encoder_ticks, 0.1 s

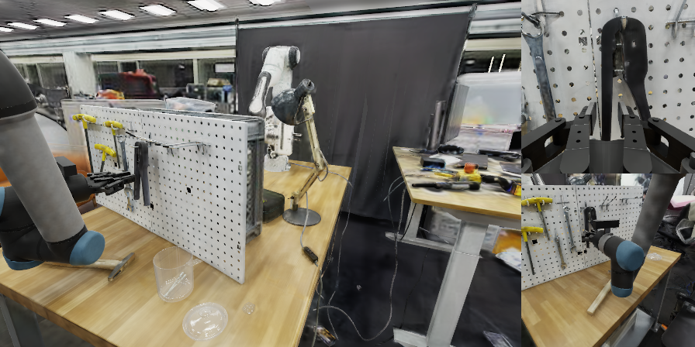R joints -159 -36 112 -256 -122 4, 600 239 221, 98 -18 -1, -18 -98 -7, 26. Camera 157 -445 468, 84 45 -30, 48 -88 2
244,1642,3326,-867,659,2094,26

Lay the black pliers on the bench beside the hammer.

237,1646,3315,-861,666,2094,26
